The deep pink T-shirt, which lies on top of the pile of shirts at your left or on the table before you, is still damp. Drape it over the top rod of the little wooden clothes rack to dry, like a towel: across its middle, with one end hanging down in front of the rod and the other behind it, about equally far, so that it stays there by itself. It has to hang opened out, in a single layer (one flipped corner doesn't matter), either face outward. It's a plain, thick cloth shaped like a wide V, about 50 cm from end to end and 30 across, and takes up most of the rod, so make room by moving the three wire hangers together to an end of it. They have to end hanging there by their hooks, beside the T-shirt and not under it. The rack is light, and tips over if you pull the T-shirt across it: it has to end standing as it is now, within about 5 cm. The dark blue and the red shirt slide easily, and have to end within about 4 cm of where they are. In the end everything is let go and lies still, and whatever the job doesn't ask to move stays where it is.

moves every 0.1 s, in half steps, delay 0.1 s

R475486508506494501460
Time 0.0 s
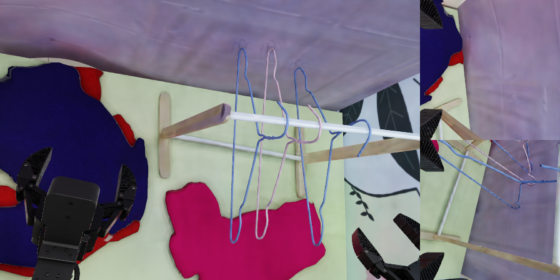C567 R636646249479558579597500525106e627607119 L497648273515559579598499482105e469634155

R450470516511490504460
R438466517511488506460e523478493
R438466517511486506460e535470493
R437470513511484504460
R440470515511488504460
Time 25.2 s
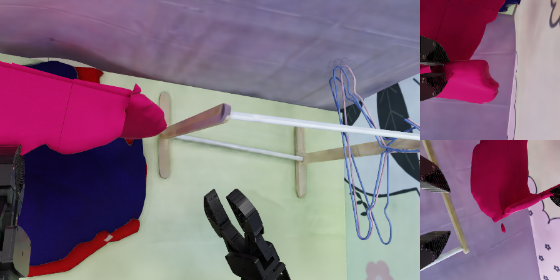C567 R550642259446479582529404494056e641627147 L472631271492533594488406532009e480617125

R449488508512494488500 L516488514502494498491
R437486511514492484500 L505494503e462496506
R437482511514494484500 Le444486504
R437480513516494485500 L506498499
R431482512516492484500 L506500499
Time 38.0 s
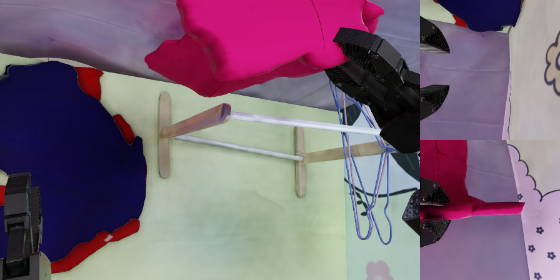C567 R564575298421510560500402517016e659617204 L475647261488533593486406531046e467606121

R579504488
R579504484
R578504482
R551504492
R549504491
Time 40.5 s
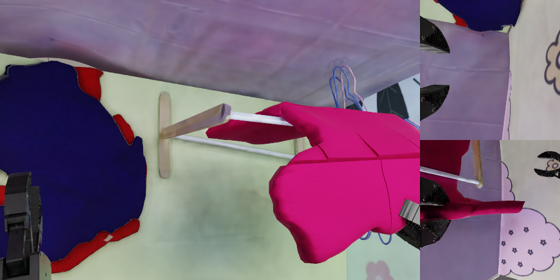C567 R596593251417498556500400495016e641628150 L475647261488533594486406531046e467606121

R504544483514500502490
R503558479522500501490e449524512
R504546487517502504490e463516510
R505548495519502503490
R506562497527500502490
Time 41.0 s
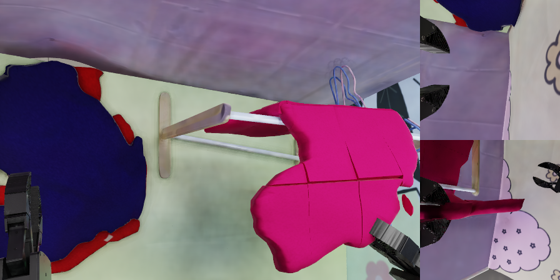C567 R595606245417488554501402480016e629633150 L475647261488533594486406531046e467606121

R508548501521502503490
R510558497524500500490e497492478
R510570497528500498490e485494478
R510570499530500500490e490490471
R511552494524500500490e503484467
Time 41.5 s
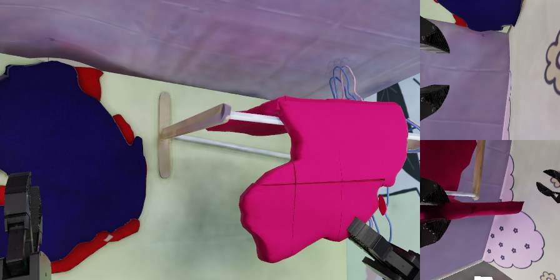C567 R595616247418478553503406466015e627634150 L475647261488533594486406531046e467606121

R505548491524498498490e519478465
R497542492520496497490
R491532495510496501490
R496524503506498501490e533482489
R501520504506500499490e539480488
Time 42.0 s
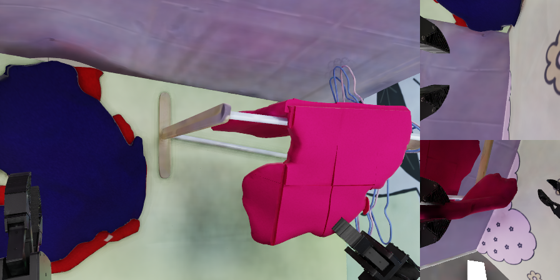C567 R596625247418470548503413450016e629631145 L475647261488533594486406531046e467606121

R500520500
R498516500502498502490
R500512502
R501512504504500499490e526488498
R501512504e530486496
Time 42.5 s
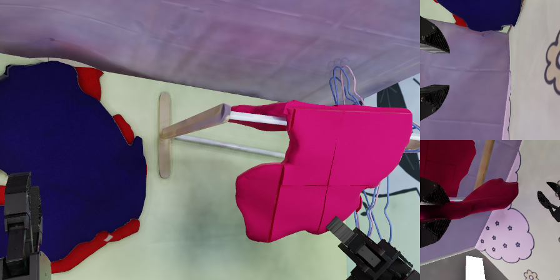C567 R596628248418467546503416446016e634628144 L475647261488533594486406531046e467606121

R498514498
R500508498
R500504500
R502504500
R502504500
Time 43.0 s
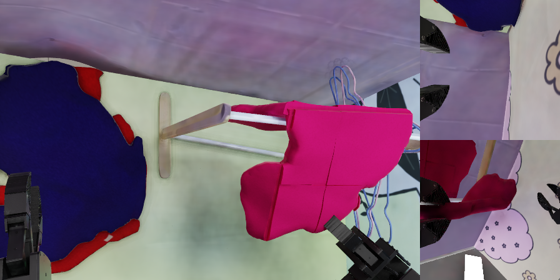C567 R596630248418467546503416446016e637627144 L475647261488533594486406531046e467606121

R502504500
hold
hold
hold
hold
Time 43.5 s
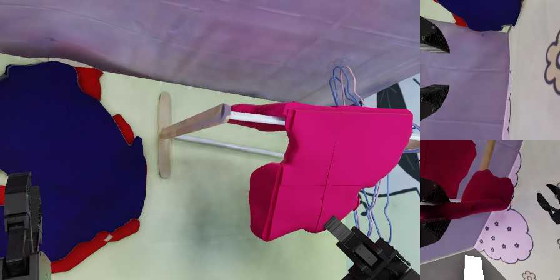C567 R596630248418468546503416446015e637627144 L475647261488533594486406531046e467606121

hold
hold
hold
hold
hold
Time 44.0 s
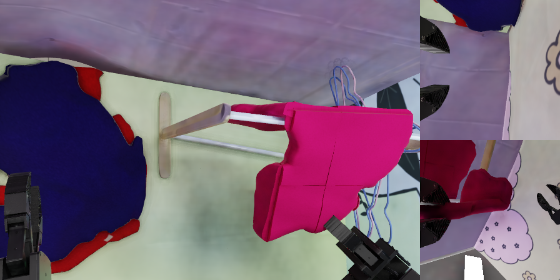C567 R596630248418468546503416446015e637627144 L475647261488533594486406531046e467606121

hold
hold
hold
hold
hold
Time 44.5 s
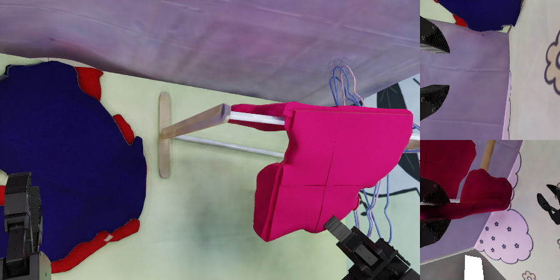C567 R596630248418468546503416446015e637627144 L475647261488533594486406531046e467606121

hold
hold
hold
hold
hold
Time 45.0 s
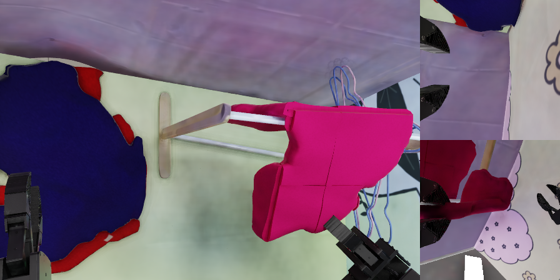C567 R596630248418468546503416446015e637627144 L475647261488533594486406531046e467606121

hold
hold
hold
hold
hold
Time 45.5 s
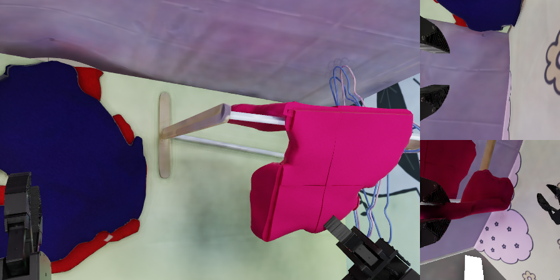C567 R596630248418468546503416446015e637627144 L475647261488533594486406531046e467606121

hold
hold
hold
hold
hold
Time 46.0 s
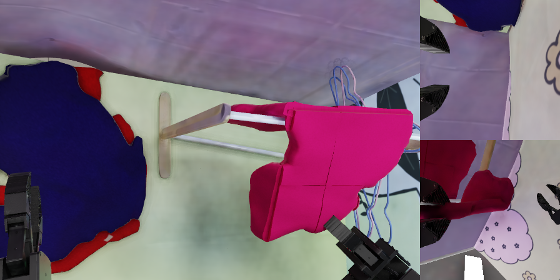C567 R596630248418468546503416446015e637627144 L475647261488533594486406531046e467606121

hold
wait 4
R500506500502500500540
R500514500502500500540
R498518502500500502540
R498518502500500502540e516494502
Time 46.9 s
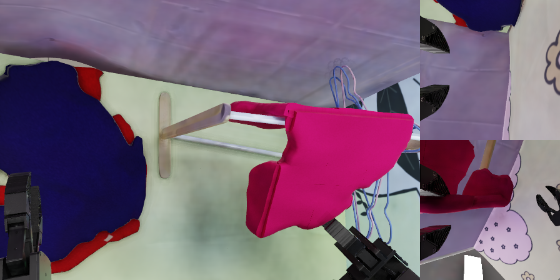C567 R596633248418467546503416446051e637626143 L475647261488533594486406531046e467606121

R501510482500500500540e520480483
R506508457498498498534
R505502453498498500520
R507502463500500500509
R506500469e512472472
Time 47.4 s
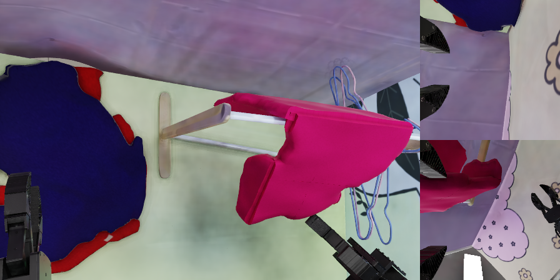C567 R597634241417467546504416446094e639622139 L475647261488533594486406531046e467606121

R503500481e515476482
R499502482
R500500484
R502500484
R502500488
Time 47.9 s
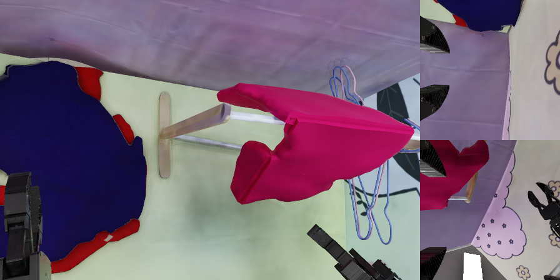C567 R598634237418467546504416446095e641618135 L475647261488533594486406531046e467606121

R502498490e513482490
R501498490e515482490
R498502486
R498500488
R499498494
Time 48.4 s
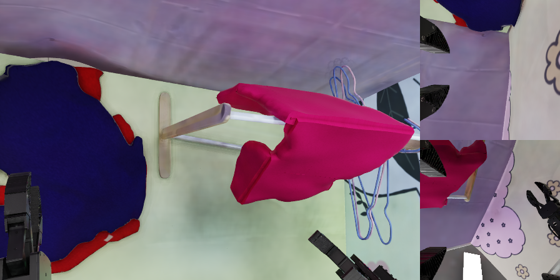C567 R598634234418467546504416446095e643615133 L475647261488533594486406531046e467606121

hold
hold
hold
hold
hold
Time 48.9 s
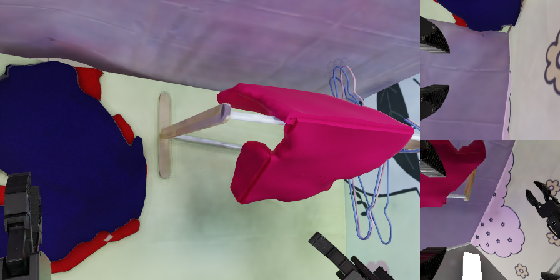C567 R598634233418467546504416446095e643615133 L475647261488533594486406531046e467606121

hold
hold
hold
hold
hold
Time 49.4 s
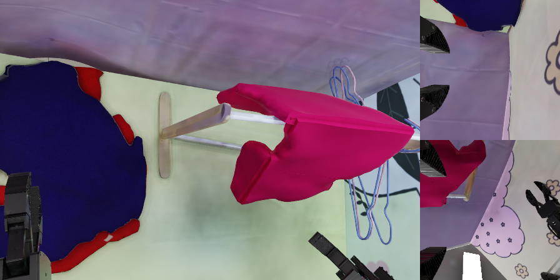C567 R598634233418467546504416446095e643615133 L475647261488533594486406531046e467606121

hold
hold
hold
hold
hold
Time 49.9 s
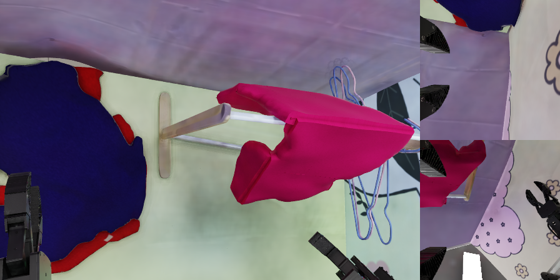C567 R598634233418467546504416446095e643615133 L475647261488533594486406531046e467606121

done
